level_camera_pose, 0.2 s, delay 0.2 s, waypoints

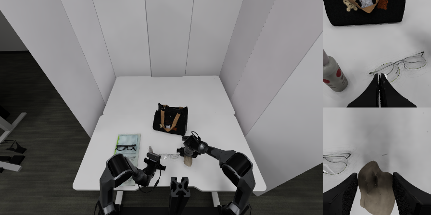R 151 901 425, 4 99 15, 99 -1 -16, 51. L -34 921 418, 36 52 78, 91 -2 -42, 0. Camera 973, -1 72 69, 100 2 0
R538725356504599515599499484051 L491730355536552578591498458000

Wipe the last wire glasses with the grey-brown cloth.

R538725356503599514599499484041 L493733360537551578591497458000
